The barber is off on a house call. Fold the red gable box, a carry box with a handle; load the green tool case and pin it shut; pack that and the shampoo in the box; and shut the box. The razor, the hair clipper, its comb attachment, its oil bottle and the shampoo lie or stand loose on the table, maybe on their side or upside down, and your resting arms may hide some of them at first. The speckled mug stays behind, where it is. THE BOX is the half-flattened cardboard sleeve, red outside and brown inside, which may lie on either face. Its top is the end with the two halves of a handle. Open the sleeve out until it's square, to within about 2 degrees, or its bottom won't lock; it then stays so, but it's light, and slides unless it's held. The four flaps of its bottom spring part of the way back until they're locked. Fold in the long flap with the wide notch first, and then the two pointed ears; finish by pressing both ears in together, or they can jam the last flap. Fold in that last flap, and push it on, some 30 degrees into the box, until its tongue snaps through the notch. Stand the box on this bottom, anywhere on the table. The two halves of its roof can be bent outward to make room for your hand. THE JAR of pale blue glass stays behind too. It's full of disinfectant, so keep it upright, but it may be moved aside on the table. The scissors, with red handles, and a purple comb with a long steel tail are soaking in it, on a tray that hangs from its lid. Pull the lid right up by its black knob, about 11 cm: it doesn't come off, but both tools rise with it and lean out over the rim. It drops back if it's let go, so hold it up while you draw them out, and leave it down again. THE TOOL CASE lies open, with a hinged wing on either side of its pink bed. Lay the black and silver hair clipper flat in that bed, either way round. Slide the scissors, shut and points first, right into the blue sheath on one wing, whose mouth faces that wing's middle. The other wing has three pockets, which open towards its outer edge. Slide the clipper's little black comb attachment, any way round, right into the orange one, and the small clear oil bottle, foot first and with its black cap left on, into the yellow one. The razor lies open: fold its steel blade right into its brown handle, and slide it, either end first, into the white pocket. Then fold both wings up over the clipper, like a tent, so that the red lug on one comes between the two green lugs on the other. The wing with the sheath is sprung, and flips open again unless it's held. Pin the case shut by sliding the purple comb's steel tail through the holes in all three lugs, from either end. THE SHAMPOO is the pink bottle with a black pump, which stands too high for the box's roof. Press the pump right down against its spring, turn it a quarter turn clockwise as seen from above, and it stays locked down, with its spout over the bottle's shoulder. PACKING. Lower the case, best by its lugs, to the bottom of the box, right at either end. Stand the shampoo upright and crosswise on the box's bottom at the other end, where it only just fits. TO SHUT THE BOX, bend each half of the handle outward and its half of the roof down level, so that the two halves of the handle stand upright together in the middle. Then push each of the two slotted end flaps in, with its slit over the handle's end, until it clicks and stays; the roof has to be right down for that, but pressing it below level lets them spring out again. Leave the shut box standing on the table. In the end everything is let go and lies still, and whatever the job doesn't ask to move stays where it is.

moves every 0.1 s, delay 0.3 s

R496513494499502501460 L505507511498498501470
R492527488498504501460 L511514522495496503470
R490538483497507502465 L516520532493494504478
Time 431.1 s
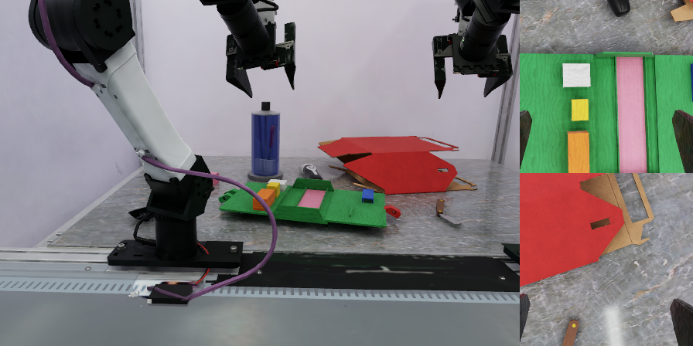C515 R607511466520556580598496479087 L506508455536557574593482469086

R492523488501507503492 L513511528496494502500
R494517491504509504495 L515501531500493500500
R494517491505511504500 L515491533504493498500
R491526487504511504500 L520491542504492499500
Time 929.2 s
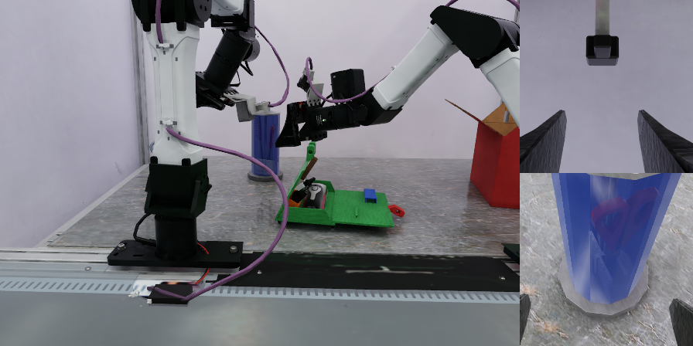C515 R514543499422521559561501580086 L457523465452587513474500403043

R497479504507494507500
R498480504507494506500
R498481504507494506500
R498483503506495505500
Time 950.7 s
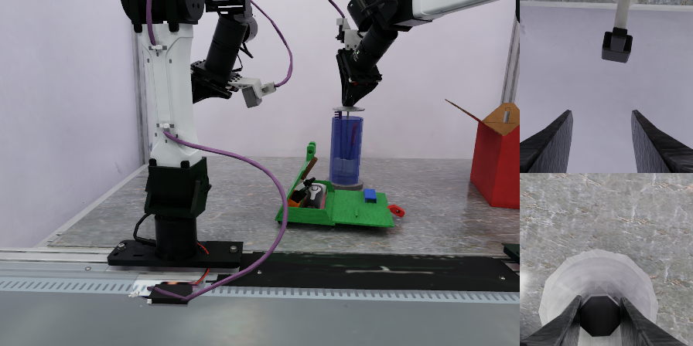C515 R552515494476564573595500532022 L462517465469591528479522405035

R500455497 L527498505520495474500
R500462496 L527496506521495474500
R500468496 L528495508521495474500
R500473496 L529494509521495473500
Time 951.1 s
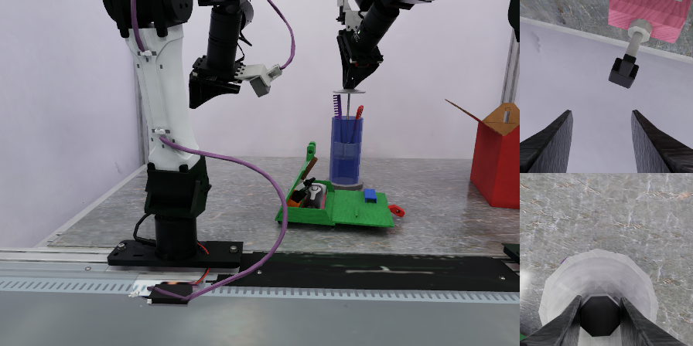C515 R552505495476564573595500532022 L468518464487591540489539409035

R500475497 L529493510522495473500
R500479497 L530492510522496472500
R500481497 L530490511523496472500
R500483497503499501490 L531488512523496472500
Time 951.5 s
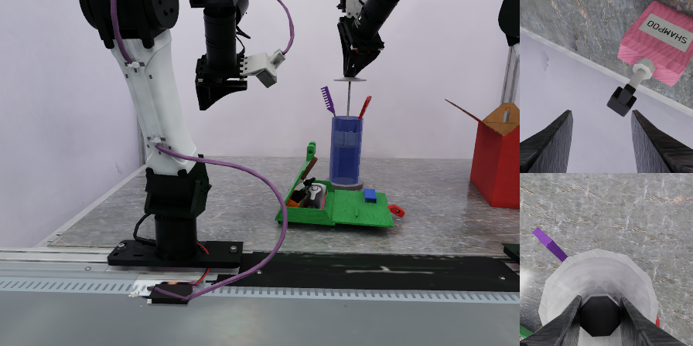C515 R552501494476564573595500532022 L472517463500585553502553415035

R500484497503499501490 L531486513523496472500
R500484498503499501490 L531485513523496472500
R499484498503499501490 L530483512524496472500
R500484498503499501490 L530482512524496472500
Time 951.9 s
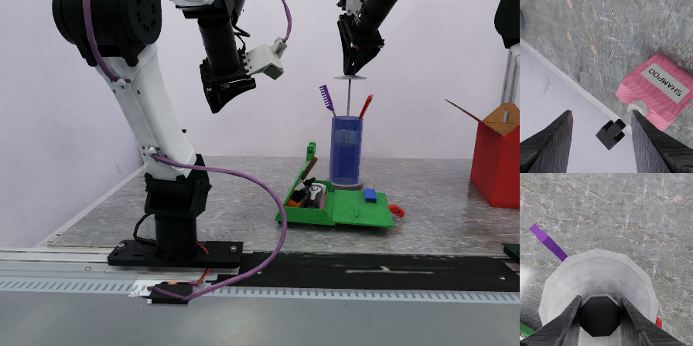C515 R552500494476565572595500532022 L479517463516571569521565427035

R499487498 L529480512525496471500
R499492499 L527478512525496471500
R499493500 L526477512525495471500
R499494500 L524474511526494471500
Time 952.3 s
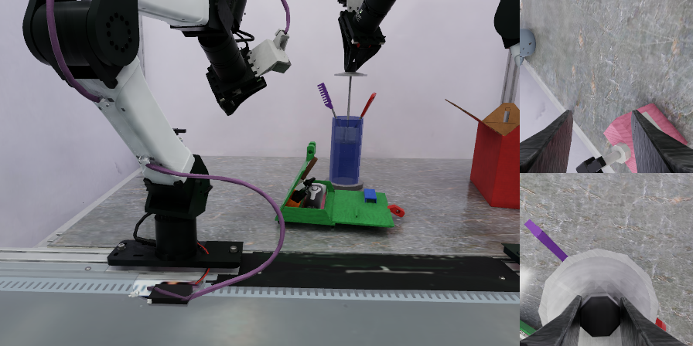C515 R552498494475564572595500532022 L485517463526557578535570438035

R499494500 L523472511526494471500
R499494500 L521471510526493471500
R499494500 L519469510526493471500
R499495500 L513470508522494476500
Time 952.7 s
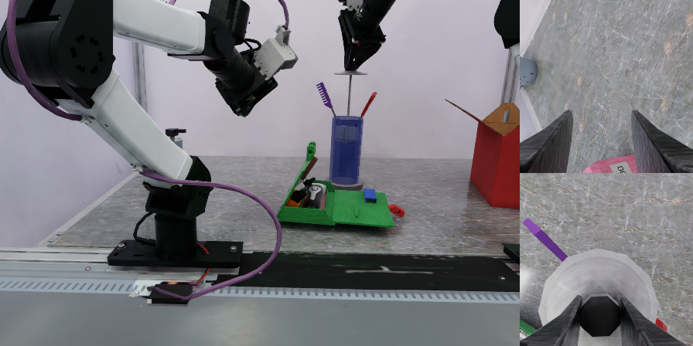C515 R552497494475564572594500533022 L493518463534534588554569452035

R499496500 L509469507520494477500
R500497500 L507470506519494479500
R500497500 L509474504518495480500
R500497500 L507479503514496483500
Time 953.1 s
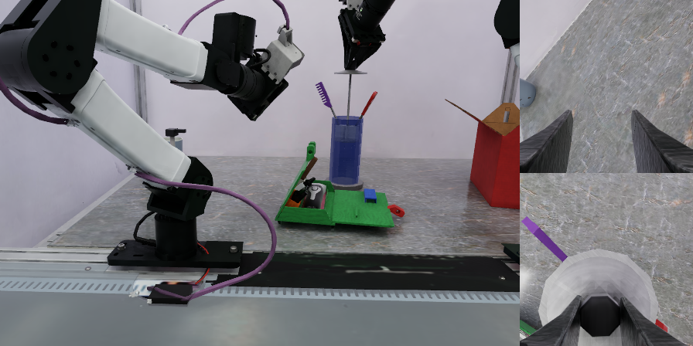C515 R552497494475564573594499533022 L498515464535514593568565465035

R500497501 L505480503513496484500
R501497501 L505479502514496483500
R501497501 L507481501515497482500
R500497501 L505483500513498485500
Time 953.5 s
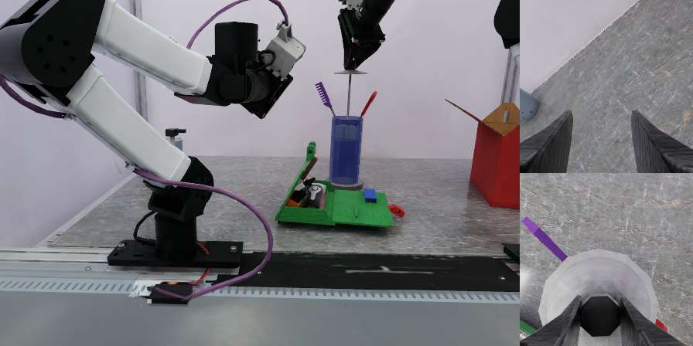C515 R551497494475564573594499533022 L501513465533502594575560473035

R500497501 L501483500510498488500
R500497501 L498481499508498490500
R500497501 L498481498507499491500
R501497501 L499484498506500492500
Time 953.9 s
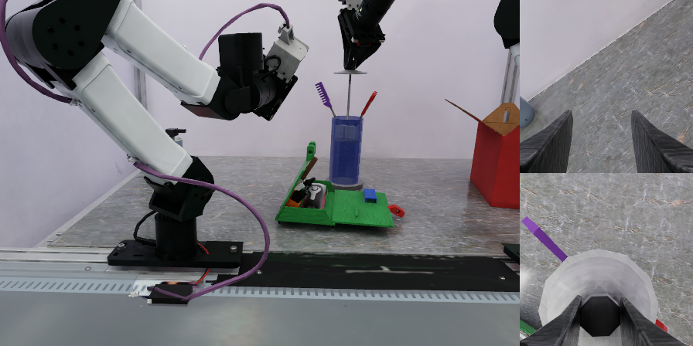C515 R551497494475564573594499533022 L503513466530493595580555478035

R500498501 L499486498506501493500
R500498500 L500488498505501494500
R500498500 L500492498503501496500
L501497499
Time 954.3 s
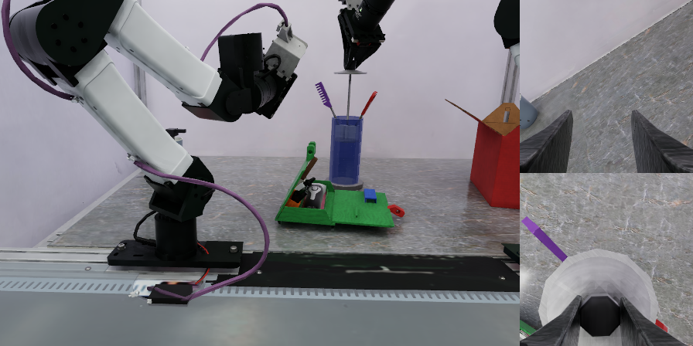C515 R551497494475564573594499533022 L503510466529488595583552481035

hold
L501502500
L501503500
L500503500
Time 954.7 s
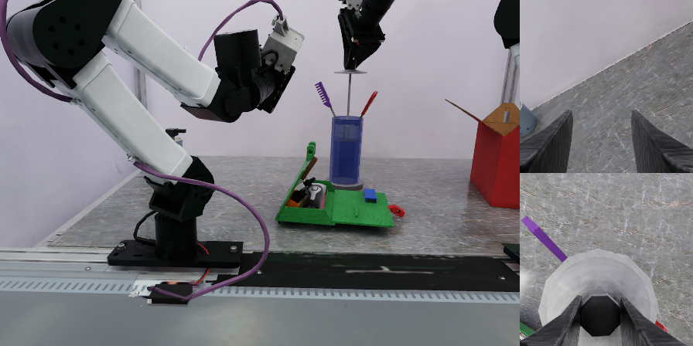C515 R551497494475563573594499533022 L503508465528484595585549483035

L500503500
L500503500
R499503500 L500502500
R499503500 L500502500
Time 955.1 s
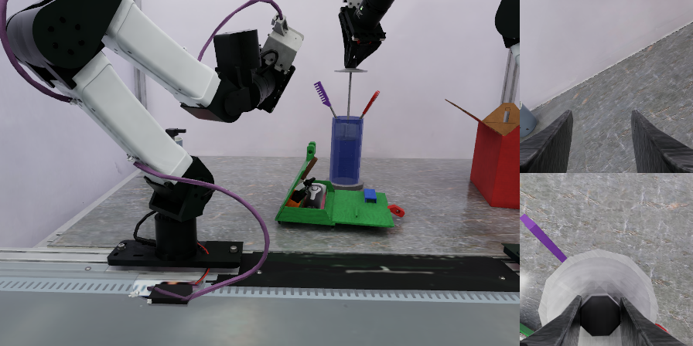C515 R552495494475563574594499533022 L503508465528484595585549483035

R499503500 L500502500
R499503500 L500502500
R499503500 L501502501
R499503500 L501502501
R499503500
R499503500
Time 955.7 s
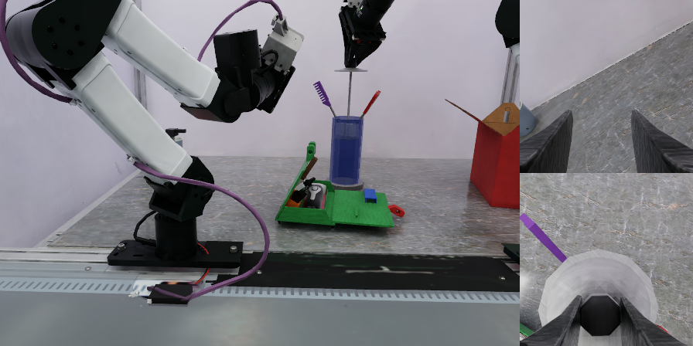C515 R552495494475563574594499533022 L503508465528484595585549483035

R499503500
R499502500
R499502500 L515502503500501500500
R499502500 L529504506500503500500
R499502500 L542501507502505499500
R499502500 L531494507503503498500
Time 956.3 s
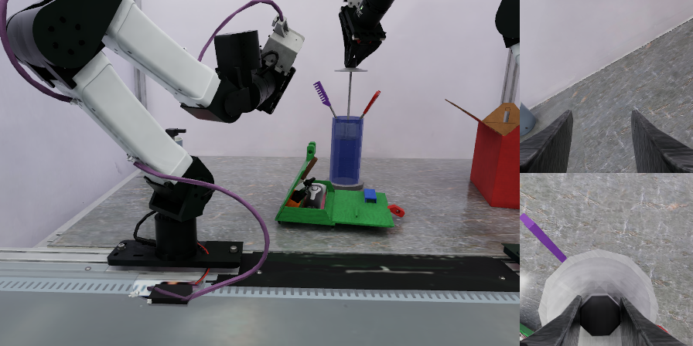C515 R552495494475563574594499533022 L503509465529485595585550482035

R499502500 L529478508507501494500
R500502500 L530465509510501490500
R500502500 L541468511510502490500
L531476508507502492500
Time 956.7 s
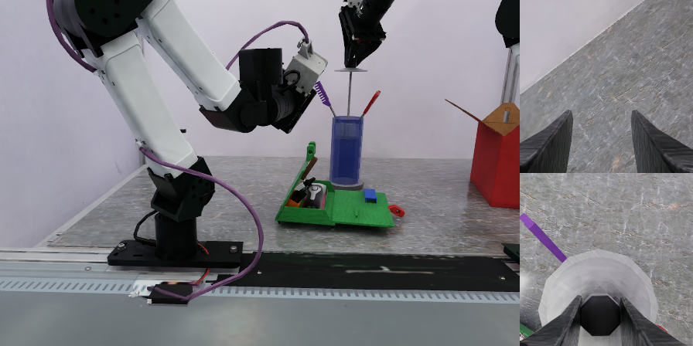C515 R552495494475563574594499533022 L515520466537496593579555471035

L530477507507501493500
L532475508507502492500
L543476510507503492500
L533480508506502493500
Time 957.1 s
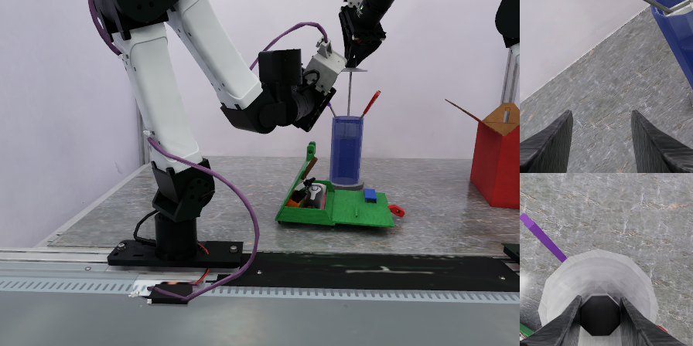C515 R552495494475563574594499533022 L526519468541493591578554469035

L532481508506502494500
L534479508506502493500
L541479510506503493500
L535481507505503494500
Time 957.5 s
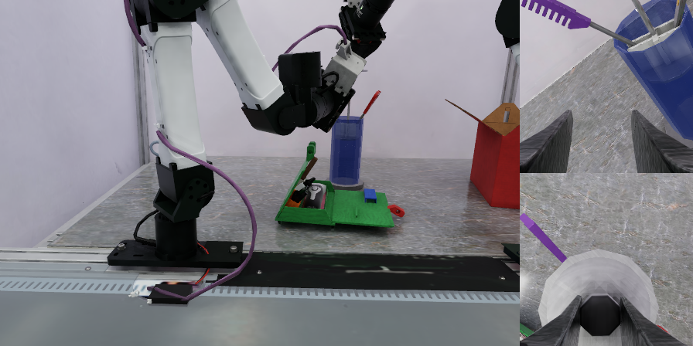C515 R552495494475563574594499533022 L537520470545492589577553465035

L528482506505502494500
L524480505505502494500
L525480505505502494500
L523482504505502495500
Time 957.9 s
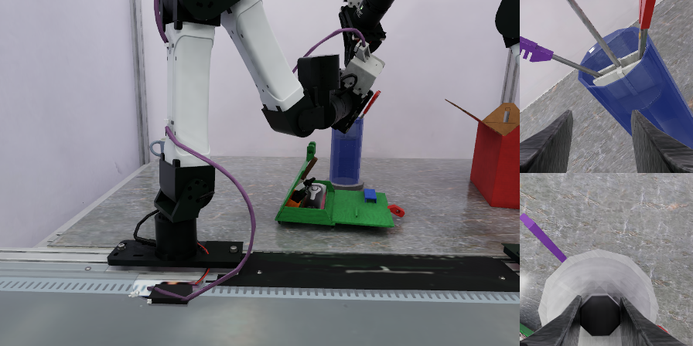C515 R552495494475563574594499533022 L547520472548491587577552463035

L520482503505502495500
L517482502504501495500
L516481502504501495500
L516481501505502495500
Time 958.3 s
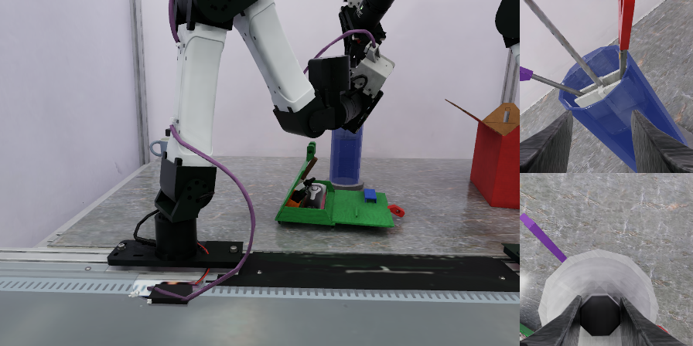C515 R552495494475563574594499533022 L553521474550491586576552462035

L515483502504501495500
L515485502504501495500
L513483501504501495500
L510481501504501495500
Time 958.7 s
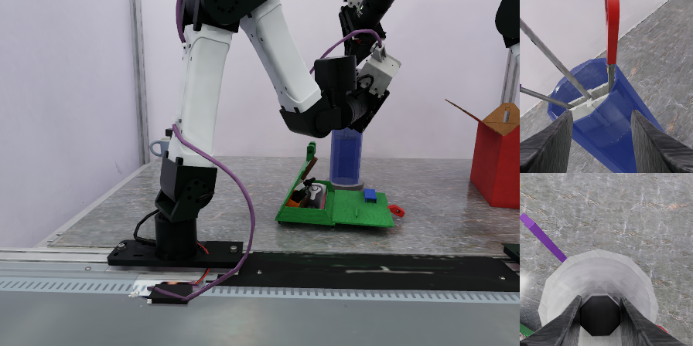C515 R552495494475563574594499533022 L556521474551490586576552461035

L507480500504501495500
L506480500504501495500
L506480500504501495500
L506480500504500495500
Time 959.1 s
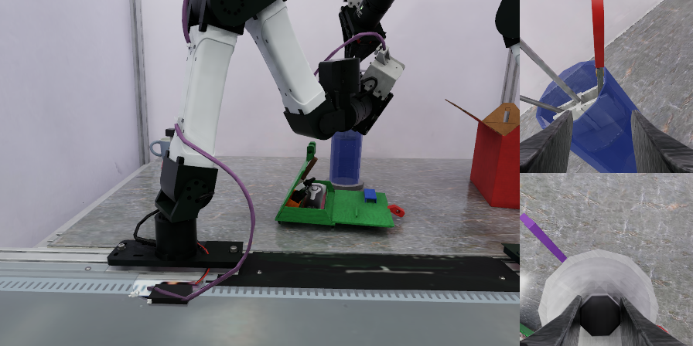C515 R552495494475563574594499533022 L558521474551490585576552460035

L505482500504500495500
L503486500503500496500
L500493500
L499498501
hold
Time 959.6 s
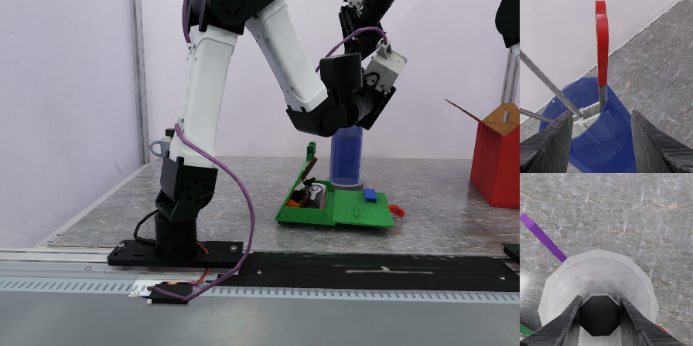C515 R552495494475563574594499533022 L560517474552486585578550461035

hold
hold
hold
L503503507501499501500
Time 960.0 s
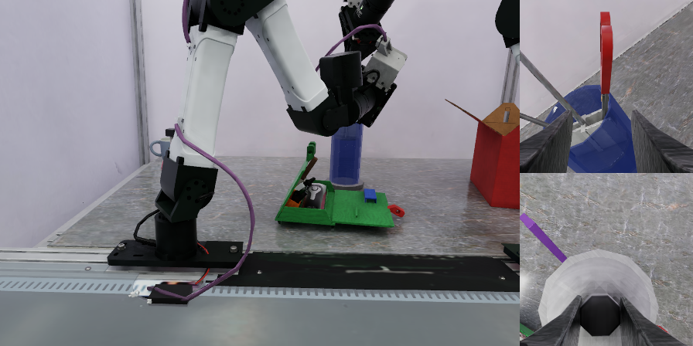C515 R552495494475563574594499533022 L560516474551485584578549461035

L507505514502497502500
L511505520502497502500
L510507523501497502500
L507504522
L504501521
L503502519
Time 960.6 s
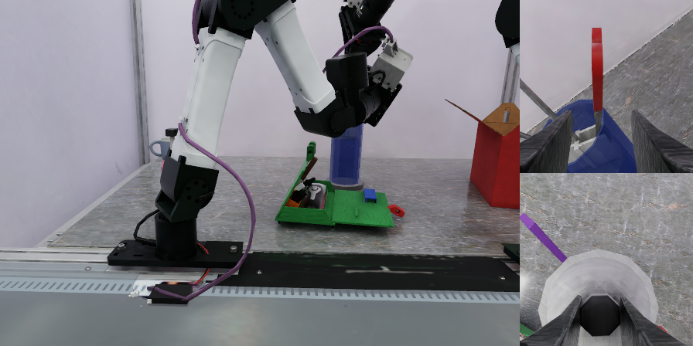C515 R552495494475563574594499533022 L565516477551483584578550463035

L503507513499500503500
L503511510498501504500
L504513510497501505500
L504512511497500505500
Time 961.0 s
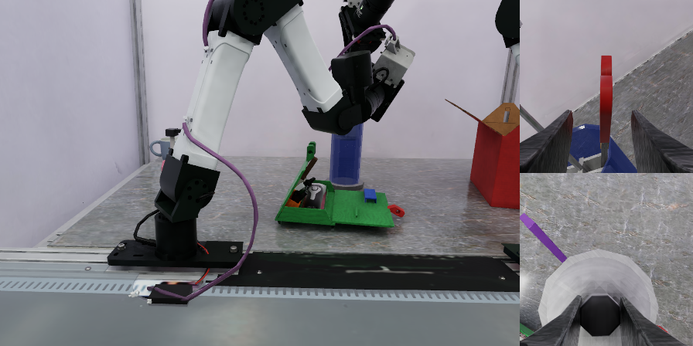C515 R552495494475563574594499533022 L566513483548479585581548466035

L504510512497500505500
L504512512497500505500
L503514510497501505500
L501515508497501505500
